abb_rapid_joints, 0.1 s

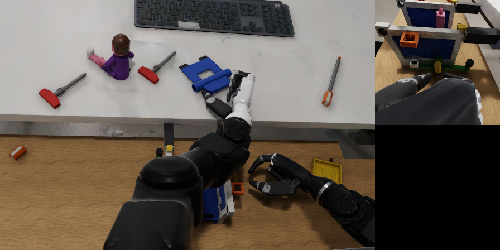R joints -25 -29 47 18 9 8 -3, 431 -66 -63, 0 87 -50, 100 3 6, 18, tips -22 94 166, -23 135 174, -27 102 120, -46 104 116, -64 103 111. L joints -59 -7 -75 64 106 18 -16, 620 10 10, 77 53 -37, 56 -83 -1, 64, tips -6 77 167, -6 156 177, 7 99 121, 26 105 118, 44 109 116. Camera 8 192 713, 57 -13 -81, -2 -99 14
T_ROB_R: MoveAbsJ [-24.8,-28.7,46.8,18.1,9.0,8.3,-3.4], vmax, fine, tool0;
T_ROB_R: g_MoveTo 18.1;
T_ROB_R: Set_thumb [-21.6,94.1,165.7];
T_ROB_R: Set_index [-22.7,135.1,173.8];
T_ROB_R: Set_middle [-27.0,101.9,120.4];
T_ROB_R: Set_ring [-45.6,104.1,115.9];
T_ROB_R: Set_little [-63.9,102.5,111.1];
T_ROB_L: MoveAbsJ [-58.5,-7.2,-74.9,63.8,106.2,18.1,-16.2], vmax, fine, tool0;
T_ROB_L: g_MoveTo 64.1;
T_ROB_L: Set_thumb [-6.5,77.3,166.7];
T_ROB_L: Set_index [-6.3,155.9,176.6];
T_ROB_L: Set_middle [6.6,99.2,121.5];
T_ROB_L: Set_ring [25.7,105.5,118.1];
T_ROB_L: Set_little [44.3,108.6,115.6];

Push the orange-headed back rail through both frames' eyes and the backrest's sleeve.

T_ROB_R: g_MoveTo 23.4;
T_ROB_R: Set_thumb [-21.6,94.4,165.6];
T_ROB_R: Set_index [-22.6,134.5,173.6];
T_ROB_L: MoveAbsJ [-58.0,-7.7,-71.0,64.4,109.9,17.9,-15.7], vmax, fine, tool0;
T_ROB_L: g_MoveTo 19.1;
T_ROB_L: Set_little [44.3,108.6,115.7];
